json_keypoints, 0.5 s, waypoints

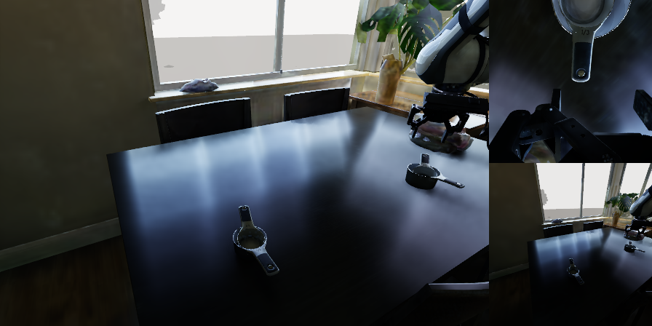R 621 -376 121, 15 -17 -97, 81 58 3, 75. Camera 207 502 439, 78 -43 -46, -48 -88 0
{"arm": {"points": [602.9, -356.4, 238.4, 582.4, -403.7, 120.2, 659.5, -348.8, 122.8]}}

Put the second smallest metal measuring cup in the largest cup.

{"arm": {"points": [599.2, -352.4, 278.3, 571.5, -407.2, 162.0, 658.6, -344.0, 161.3]}}
